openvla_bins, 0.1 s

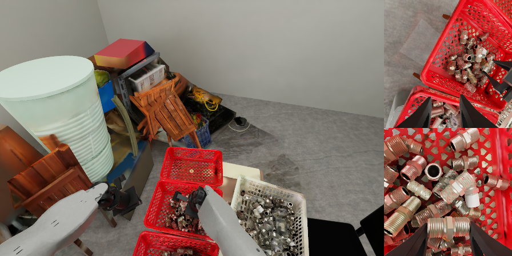R -8 389 907, -26 57 78, 31 -71 63, 44. L -223 308 768, 30 47 83, 85 -52 -2, 30. Base. Camera 968, 0 -75 -66

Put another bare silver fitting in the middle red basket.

129 130 129 127 128 128 110 128 128 128 128 128 128 88 128 128 128
